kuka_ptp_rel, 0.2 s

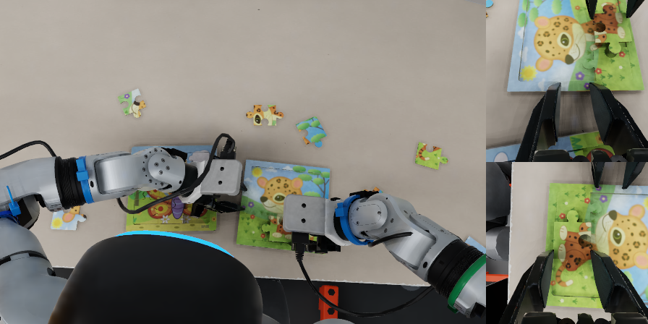R joints -58 -88 78 -31 40 14 40, 176 -111 23, -5 58 -82, 100 6 -1, 38. L joints -56 52 -68 -19 -46 30 -24, 216 -17 15, 1 -74 -67, -100 -2 1, 29. Camera 64 -44 672, 31 4 -95, 14 -99 0

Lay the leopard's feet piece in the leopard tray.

R: PTP_REL {A1 0.76, A2 0.97, A3 0.36, A4 0.86, A5 -0.75, A6 -0.44, A7 -0.56}
R: GRIP(34.4)
L: GRIP(30.1)
